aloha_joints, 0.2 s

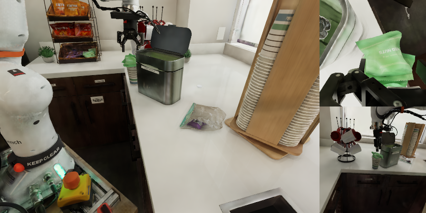R joints 8 15 8 -94 -4 97 -8, 561 142 191, -20 -9 -98, -41 91 1, 79. Camera -64 -502 406, 69 49 -54, 58 -81 2
[0.146, 0.256, 0.134, -1.644, -0.074, 1.690, -0.132, 0.89]

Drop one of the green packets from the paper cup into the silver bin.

[0.145, 0.250, 0.133, -1.710, -0.072, 1.756, -0.126, 0.90]
